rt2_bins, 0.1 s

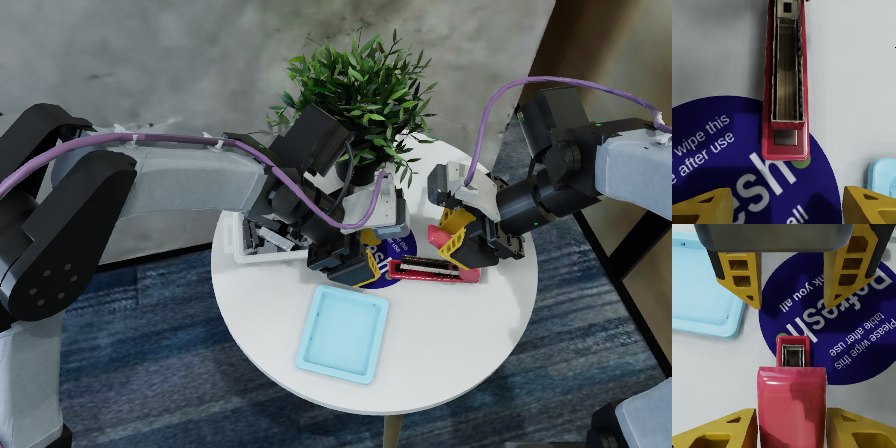R 262 -148 85, 3 68 -73, 100 -7 -3, 25. L 269 -59 35, -9 -67 -74, -100 7 6, 44. Camera -116 3 718, 54 -2 -84, -1 -100 1

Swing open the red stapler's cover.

0 128 128 128 128 128 128 199 128 128 128 128 128 127 136
